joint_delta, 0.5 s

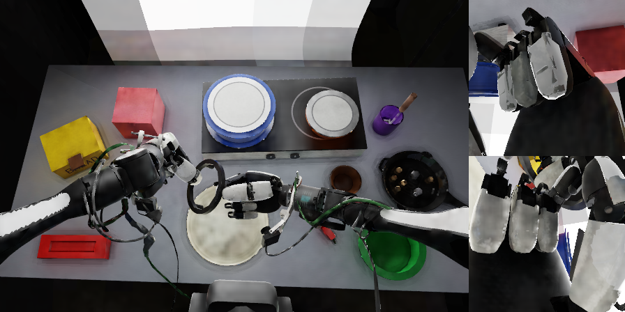R joints -49 -80 71 -34 32 94, 340 43 169, 27 68 68, -31 -61 73, 8, tips 44 88 63, 46 54 69, 26 75 5, 39 74 -10, 51 73 -28. L joints 17 -60 53 41 59 -42, 395 112 107, -7 -75 -66, 71 43 -56, 9, tips 20 -89 74, 20 -53 75, 18 -73 13, 35 -73 3, 51 -72 -7. Camera 150 -8 870, 36 4 -93, 2 -100 -4

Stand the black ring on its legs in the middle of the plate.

R501499501503501492521t500506502i501494502 L500500501502504502491t500500500
